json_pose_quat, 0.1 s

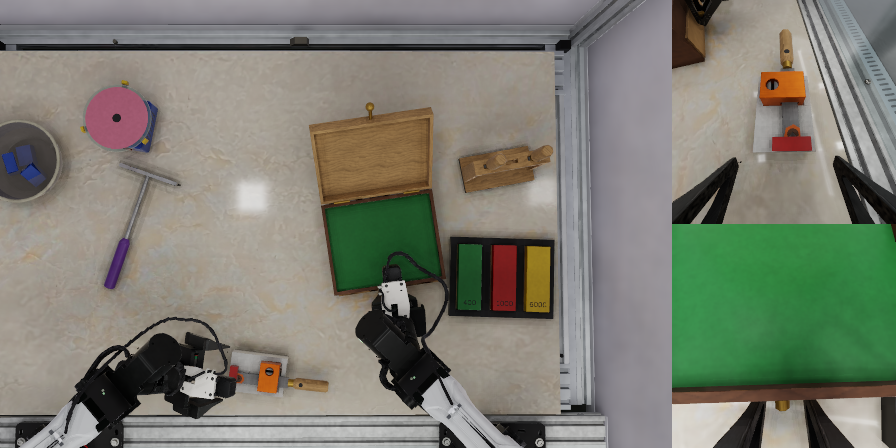R 276 -208 28, 57 6 -82, 13 -99 2, 37. L 136 110 59, -9 -69 -72, -99 12 0, 95. Camera 355 -94 1230, 5 -1 -100, 0 -100 1
{"right": {"position": [0.276, -0.208, 0.028], "rotation": [0.009, -0.952, -0.066, -0.298], "gripper": 0.037}, "left": {"position": [0.136, 0.110, 0.059], "rotation": [0.282, 0.614, -0.694, 0.248], "gripper": 0.095}}

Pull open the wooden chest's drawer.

{"right": {"position": [0.275, -0.205, 0.024], "rotation": [0.021, -0.951, -0.075, -0.298], "gripper": 0.038}, "left": {"position": [0.136, 0.110, 0.060], "rotation": [0.283, 0.613, -0.695, 0.249], "gripper": 0.096}}
